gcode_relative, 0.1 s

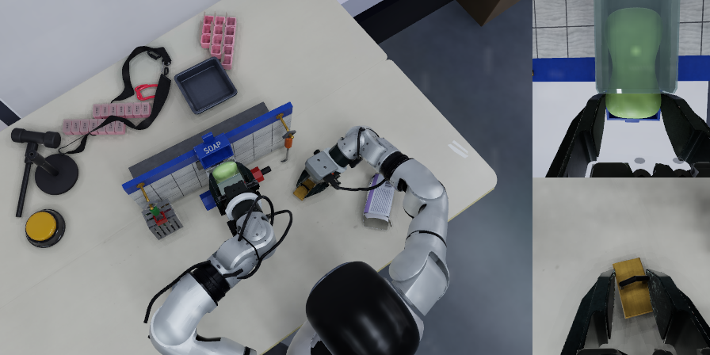R 282 -142 21, -1 79 -61, 100 1 0, 28. L 358 2 220, 87 -17 -46, 19 98 0, 47. Camera 80 115 1139, 23 -17 -96, -59 -81 0

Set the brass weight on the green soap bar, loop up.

T1 G91 G1 X0.0 Y0.0 Z0.0 A0.0 B0.0 C0.0 S13.4
T2 G91 G1 X-0.4 Y-0.2 Z-0.1 A-0.1 B0.0 C0.0 S3.5
